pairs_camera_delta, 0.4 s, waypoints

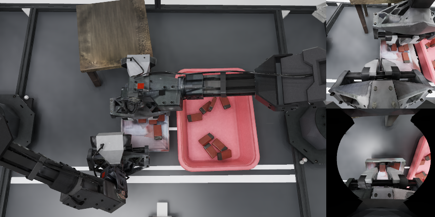R -60 18 772, -1 28 96, 100 -4 3, 22. L -115 81 749, -4 -53 85, 100 -5 2, 2. Camera 795, 1 -29 -96

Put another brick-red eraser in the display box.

R: position x=+4 y=-6 z=-9 rotation rx=+0.2 ry=-0.6 rz=+0.4 grip=+13 | L: position x=+0 y=+0 z=+0 rotation rx=-0.1 ry=+0.2 rz=+0.0 grip=-2
